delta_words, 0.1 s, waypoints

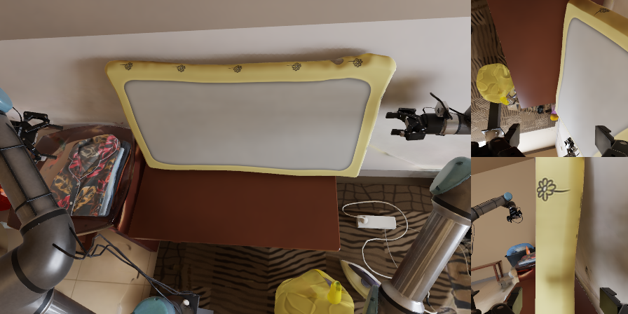R 429 991 641, -100 0 10, 9 26 96, 88. L -625 712 476, 74 66 9, 9 -22 97, 87. Camera 1687, -12 87 48, 99 13 0

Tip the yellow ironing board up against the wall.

R right 3 down 2 tipaway 0 L left 1 tipaway 0 open 1
